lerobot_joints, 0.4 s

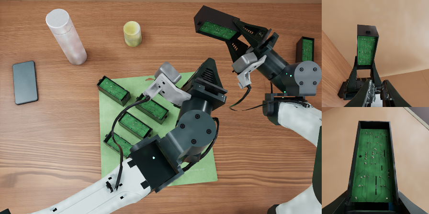R joints 1 103 48 78 -49 -52, 439 -125 304, 61 75 28, 13 -43 89, 40. L joints -58 79 55 20 -39 -75, 318 -53 356, 95 -31 -4, -5 -30 95, 5. Camera 45 49 863, 35 -1 -94, -2 -100 1
{"right_j1.pos": 1.1, "right_j2.pos": 103.4, "right_j3.pos": 48.1, "right_j4.pos": 77.7, "right_j5.pos": -48.7, "right_j6.pos": -51.8, "right_grip.pos": 42, "left_j1.pos": -57.8, "left_j2.pos": 78.5, "left_j3.pos": 55.5, "left_j4.pos": 20.1, "left_j5.pos": -38.9, "left_j6.pos": -75.5, "left_grip.pos": 5}

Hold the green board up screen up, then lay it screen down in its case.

{"right_j1.pos": 3.7, "right_j2.pos": 100.6, "right_j3.pos": 55.4, "right_j4.pos": 72.0, "right_j5.pos": -53.5, "right_j6.pos": -56.9, "right_grip.pos": 31, "left_j1.pos": -53.9, "left_j2.pos": 85.0, "left_j3.pos": 59.3, "left_j4.pos": 23.9, "left_j5.pos": -38.7, "left_j6.pos": -72.9, "left_grip.pos": 4}
